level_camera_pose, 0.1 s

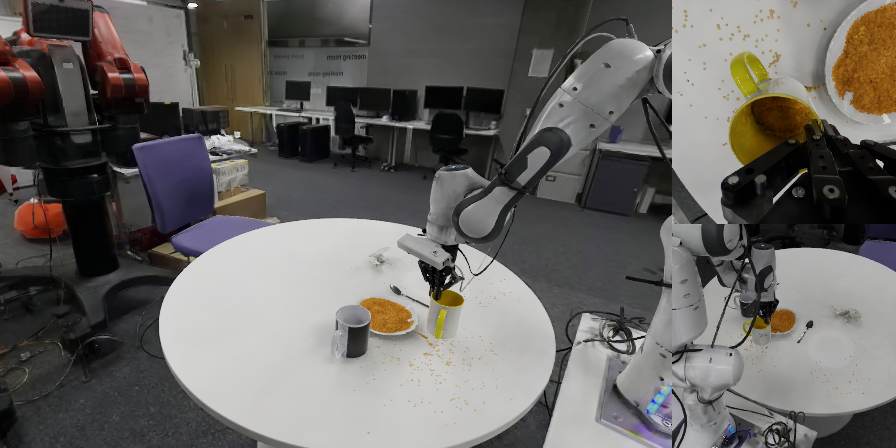R 277 531 817, 1 100 0, -58 1 82, 5. Camera 659, 1 38 92, 100 -3 0
R569633454501600500442501582005

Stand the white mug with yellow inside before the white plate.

R570638455500600500455500589000
